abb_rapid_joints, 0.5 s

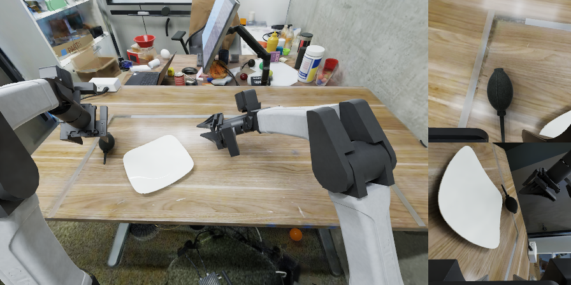R joints 21 134 99 -10 -63 -114, 497 80 93, -2 95 -32, 30 31 90, 33. L joints 21 115 95 -39 0 11, 436 429 98, 49 18 -85, 20 -97 -10, 74. Camera 13 24 542, 69 2 -73, 2 -100 -1
T_ROB_R: MoveAbsJ [21.0,134.2,98.7,-9.9,-62.8,-114.2], vmax, fine, tool0;
T_ROB_R: g_MoveTo 32.7;
T_ROB_L: MoveAbsJ [21.4,115.0,94.7,-38.5,0.2,11.1], vmax, fine, tool0;
T_ROB_L: g_MoveTo 74.0;

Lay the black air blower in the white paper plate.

T_ROB_R: g_MoveTo 32.6;
T_ROB_L: MoveAbsJ [21.5,115.6,94.9,-37.2,3.7,10.0], vmax, fine, tool0;
